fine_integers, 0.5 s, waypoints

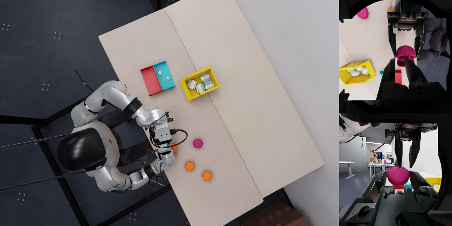R 254 -25 153, 14 96 26, 99 -15 3, 49. L 272 -16 178, -1 -13 -99, -99 15 -1, 20. Camera 290 -60 1077, 3 8 -100, 92 -40 0
25378,-2462,15328,-10905,-9744,-14648,4905,27204,-1590,17760,19875,-23077,1435,2022

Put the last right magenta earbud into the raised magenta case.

25597,-2670,15411,-10947,-9676,-14825,573,27529,-1286,18069,19874,-23027,1321,1924
